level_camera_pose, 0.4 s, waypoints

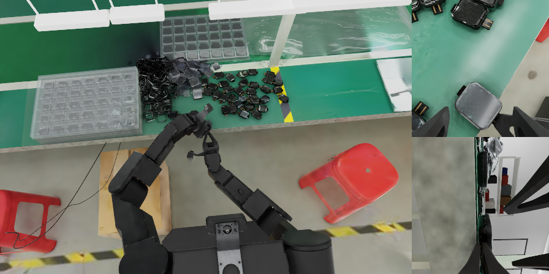R -9 1162 497, -16 0 99, 1 -100 0, 2. L -18 1121 525, 47 80 38, 62 0 -78, 55. Camera 1165, -1 92 38, 100 2 0
R498790374484500599501400500002 L496780381547580538562500422055

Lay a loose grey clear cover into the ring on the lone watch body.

R498790374484500599501400500000 L495780381547580538563500422053
